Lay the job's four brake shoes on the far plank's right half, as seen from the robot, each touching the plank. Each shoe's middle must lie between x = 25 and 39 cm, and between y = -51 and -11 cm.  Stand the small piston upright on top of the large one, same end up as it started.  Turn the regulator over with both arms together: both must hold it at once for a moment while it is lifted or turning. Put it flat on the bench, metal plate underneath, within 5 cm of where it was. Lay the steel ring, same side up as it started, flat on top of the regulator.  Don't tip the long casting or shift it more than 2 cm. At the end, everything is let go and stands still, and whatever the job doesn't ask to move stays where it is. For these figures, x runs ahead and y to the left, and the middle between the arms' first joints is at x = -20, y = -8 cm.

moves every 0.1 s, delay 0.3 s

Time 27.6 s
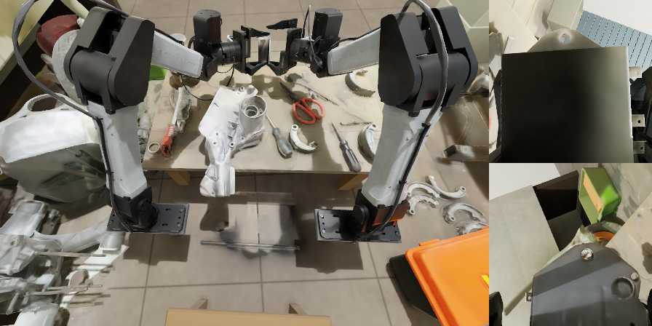C565 R516604401424523561498593462098 L514602392591517539501408540074

R525504466500493489500 L491493503513507519490
R531508461503490483494 L488484507519510521490
R535509457506487479494 L487480508523511521490
R535509455509485476493 L485483510525513526490
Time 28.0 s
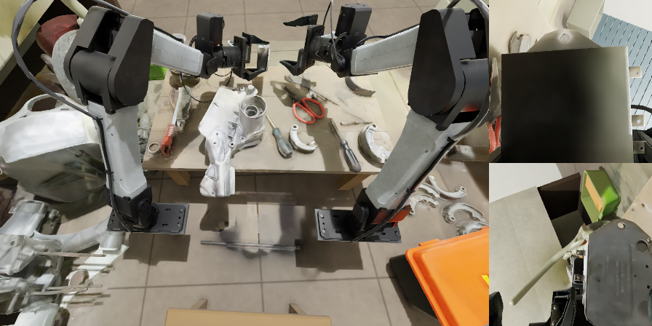C565 R526599393424525561500592462098 L513609391589531535513412545074

R534509455511483475500 L483490510526514531490
R534510455512482474493 L481494513528515535490
R535511457513481473495 L479501516528516537490
R537509459515480472493 L479512516525516539490
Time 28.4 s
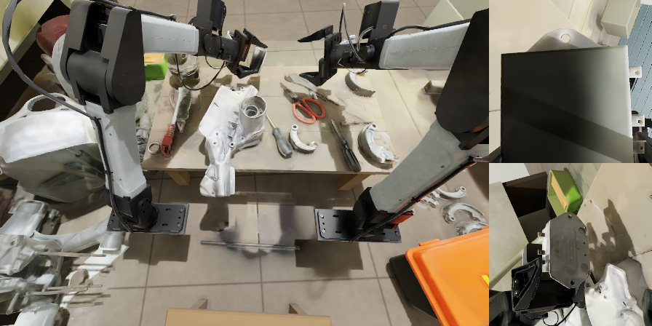C565 R537602382426541553518589457091 L509610390583548528537415537074

R540509460516480471495 L478525516522516541490
R546510458516479468492 L478535514519515542490
R549513454514478465494 L479537511518515543490
R552518449512476462491 L479535510517514543490
